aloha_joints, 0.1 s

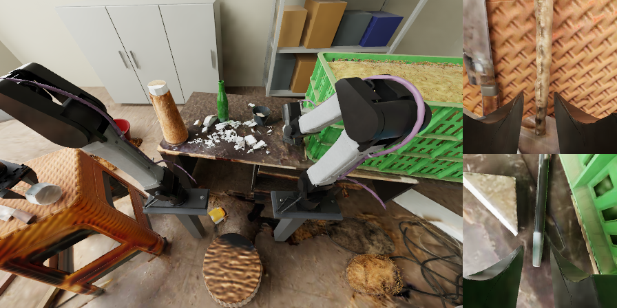R joints 11 82 25 8 31 26, 304 -244 24, 66 -39 -64, -47 -88 6, 29. L joints 99 105 95 -61 6 17, -58 614 154, 4 33 -94, 99 -15 -1, 33. Camera -247 13 562, 65 4 -76, 4 -100 -2
[1.735, 1.840, 1.665, -1.066, 0.099, 0.300, 0.38, 0.193, 1.432, 0.440, 0.144, 0.543, 0.451, 0.33]

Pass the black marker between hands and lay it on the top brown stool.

[1.729, 1.839, 1.677, -1.070, 0.099, 0.299, 0.39, 0.192, 1.447, 0.432, 0.159, 0.540, 0.453, 0.32]
